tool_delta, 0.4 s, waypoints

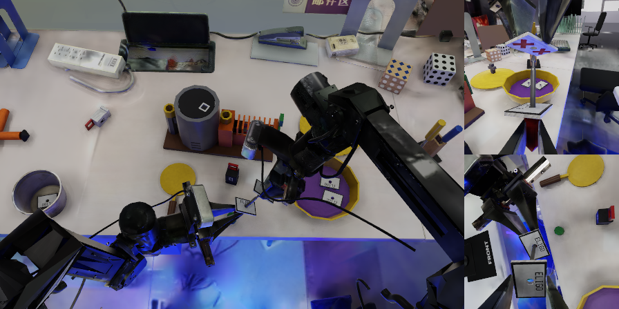R 70 650 282, -54 82 -19, 24 36 90, 29. L 16 720 263, 95 5 31, 31 1 -95, 14. Camera 840, 1 88 47, 100 -1 0

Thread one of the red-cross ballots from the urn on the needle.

R500499505499500500494 L500500500500500500486
